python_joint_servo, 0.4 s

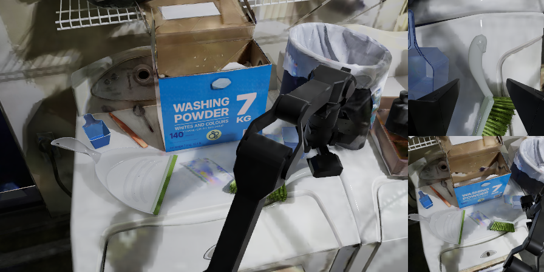R joints -48 121 108 -68 -2 49, 303 -326 75, 13 -9 -99, -98 12 -14, 59. Camera -249 49 681, 74 -15 -65, -20 -98 0
arm.servo_j([-0.839, 2.115, 1.881, -1.182, -0.040, 0.857])
arm.gripper.move(0.059)

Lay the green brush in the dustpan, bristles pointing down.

arm.servo_j([-0.844, 2.148, 1.902, -1.186, -0.051, 0.862])
arm.gripper.move(0.060)
